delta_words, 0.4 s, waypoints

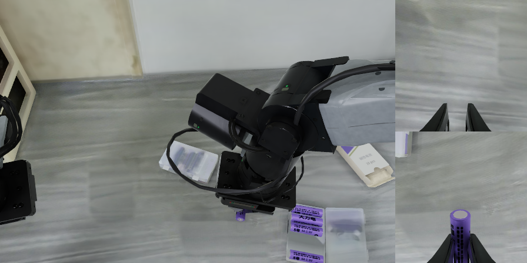R 57 487 243, -14 99 8, 98 15 -14, 13. L -257 429 223, -9 91 41, 97 -1 22, 17. Camera 551, -2 79 62, 100 2 0

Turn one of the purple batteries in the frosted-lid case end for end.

R right 3 up 7 tipaway 8 ccw 49 tipright 4 close 5 L right 0 tipaway 0 open 1
